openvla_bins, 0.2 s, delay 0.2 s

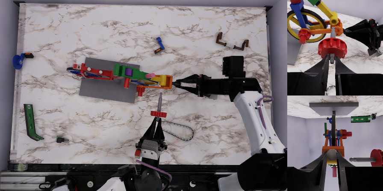R 138 -41 729, -79 -4 61, -11 99 -8, 19. L 46 88 667, 12 -99 10, 95 9 -29, 8. Camera 853, 1 -8 -100

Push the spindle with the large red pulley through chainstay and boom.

126 126 125 126 135 124 0 128 128 128 128 128 128 0
